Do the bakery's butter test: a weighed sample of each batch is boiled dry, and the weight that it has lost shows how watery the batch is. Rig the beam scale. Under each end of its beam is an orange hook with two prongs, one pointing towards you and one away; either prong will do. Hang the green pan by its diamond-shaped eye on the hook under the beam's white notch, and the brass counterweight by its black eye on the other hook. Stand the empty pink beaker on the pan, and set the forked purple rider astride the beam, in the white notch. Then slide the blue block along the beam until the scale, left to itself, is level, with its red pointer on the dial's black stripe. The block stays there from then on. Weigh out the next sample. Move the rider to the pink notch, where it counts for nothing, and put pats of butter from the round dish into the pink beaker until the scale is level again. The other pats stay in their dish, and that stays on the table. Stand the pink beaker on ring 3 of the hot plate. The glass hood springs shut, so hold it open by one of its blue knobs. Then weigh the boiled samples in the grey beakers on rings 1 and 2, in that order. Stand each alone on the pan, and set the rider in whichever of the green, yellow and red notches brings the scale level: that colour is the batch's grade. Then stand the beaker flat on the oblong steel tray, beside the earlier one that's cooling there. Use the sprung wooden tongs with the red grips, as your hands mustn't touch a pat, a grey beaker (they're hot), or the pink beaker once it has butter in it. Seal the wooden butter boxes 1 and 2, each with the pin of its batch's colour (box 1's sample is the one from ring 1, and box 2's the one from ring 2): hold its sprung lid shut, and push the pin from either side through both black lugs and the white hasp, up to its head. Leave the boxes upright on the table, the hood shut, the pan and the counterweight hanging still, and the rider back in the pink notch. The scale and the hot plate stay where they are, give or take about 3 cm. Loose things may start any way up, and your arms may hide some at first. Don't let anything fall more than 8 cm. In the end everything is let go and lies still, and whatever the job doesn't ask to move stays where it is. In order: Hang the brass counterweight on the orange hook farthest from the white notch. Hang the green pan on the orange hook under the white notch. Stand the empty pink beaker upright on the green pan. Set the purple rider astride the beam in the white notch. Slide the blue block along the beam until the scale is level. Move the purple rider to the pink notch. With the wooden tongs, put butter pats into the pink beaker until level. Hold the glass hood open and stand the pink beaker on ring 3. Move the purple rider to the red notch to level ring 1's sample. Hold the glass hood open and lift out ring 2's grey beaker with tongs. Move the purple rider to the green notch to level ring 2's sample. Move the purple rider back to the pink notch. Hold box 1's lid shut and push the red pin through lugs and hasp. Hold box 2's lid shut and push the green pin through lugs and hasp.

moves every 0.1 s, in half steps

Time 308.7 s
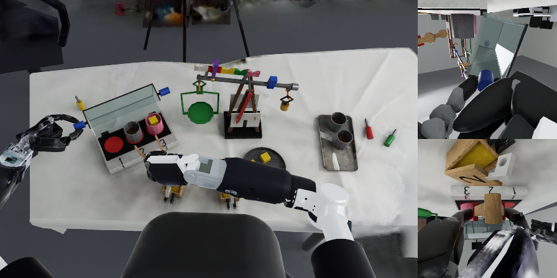C562 R463702344456568558417494444045e552675305 L412700369590500544456500590015e392654288

R465504510504490498500
R486498503
hold
hold
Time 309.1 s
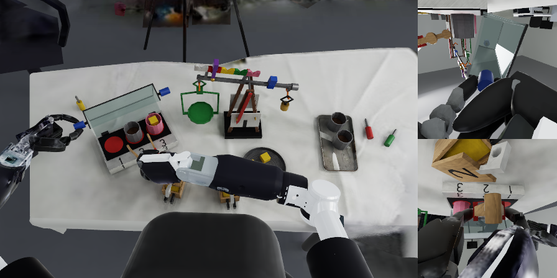C562 R461703345455568558419495442045e548673307 L412700369590500544456500590015e392654288

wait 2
R493506512
R488512525
R486512529
R484508529
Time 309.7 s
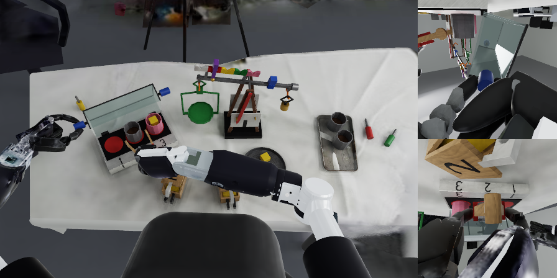C562 R458705350455568557419495442045e544672308 L412700369590500544456500590015e392654288

R486506527
R485504523
R487502523
R487500523
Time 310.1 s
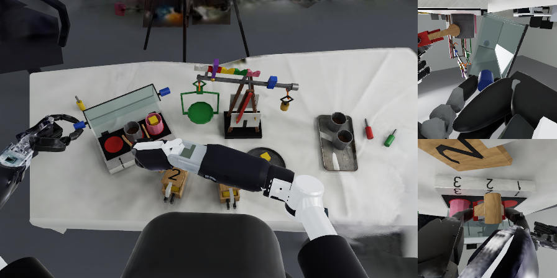C562 R456706354455568557419495442045e540671308 L412700369590500544456500590015e392654288

R491498515500500500493
R492498506498500500493
R494498502498500500474
R496498498500500500476
